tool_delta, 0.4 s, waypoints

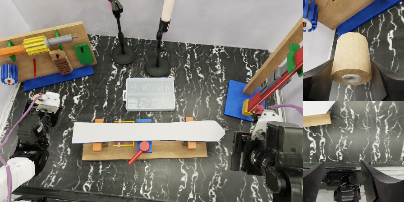R 269 647 121, 4 87 49, 100 0 -8, 60. L -396 783 329, -24 30 92, 84 55 4, 55. Camera 893, 1 91 41, 100 -1 0

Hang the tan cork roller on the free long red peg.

R500500500500500500501 L535482517516516491459
